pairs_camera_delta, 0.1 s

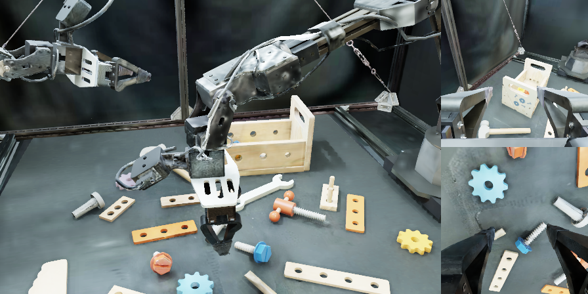R 0 128 617, 0 89 47, -8 -46 88, 61. L -154 -136 763, 79 -6 61, 60 29 -74, 61. Camera 469, 0 -88 -47

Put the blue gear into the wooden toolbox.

R: position x=-10 y=+14 z=-6 rotation rx=+0.2 ry=+8.5 rz=+3.4 | L: position x=+0 y=-4 z=+0 rotation rx=+0.5 ry=-0.1 rz=-0.2
